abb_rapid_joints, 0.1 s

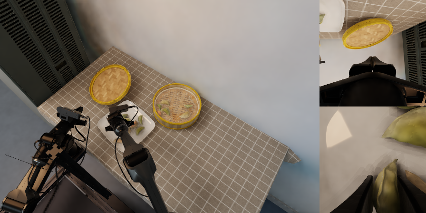R joints 63 141 -114 -6 55 17, 240 178 26, 17 17 -97, 77 -64 2, 20. L joints 21 -1 2 -4 24 6, 163 352 160, 88 31 -35, -30 95 7, 0. Camera -40 -284 1061, 42 31 -85, 59 -81 0
T_ROB_R: MoveAbsJ [63.5,141.1,-114.1,-5.8,55.3,17.4], vmax, fine, tool0;
T_ROB_R: g_MoveTo 19.9;
T_ROB_L: MoveAbsJ [21.2,-0.7,1.7,-4.1,23.6,5.9], vmax, fine, tool0;
T_ROB_L: g_MoveTo 0.0;

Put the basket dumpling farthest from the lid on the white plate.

T_ROB_R: MoveAbsJ [63.4,141.9,-116.9,-5.3,55.1,17.1], vmax, fine, tool0;
T_ROB_R: g_MoveTo 14.9;
